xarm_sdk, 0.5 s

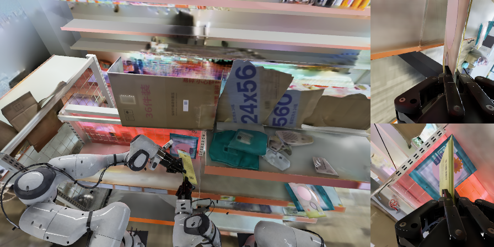R 303 49 190, 97 -4 -25, -17 66 -73, 8. L 348 62 191, -21 -75 -62, 17 -66 74, 9. Camera -94 75 1138, 65 -1 -76, 2 -100 3
right.set_servo_cartesian([303.0, 49.2, 189.6, -109.1, 39.6, -104.5])
right.set_gripper_position(79)
left.set_servo_cartesian([347.8, 61.7, 191.1, 130.3, 15.3, -2.9])
left.set_gripper_position(83)

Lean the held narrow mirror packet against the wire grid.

right.set_servo_cartesian([297.0, 50.2, 192.1, -108.9, 39.5, -104.5])
right.set_gripper_position(419)
left.set_servo_cartesian([349.2, 61.8, 190.3, 130.5, 15.2, -2.8])
left.set_gripper_position(0)
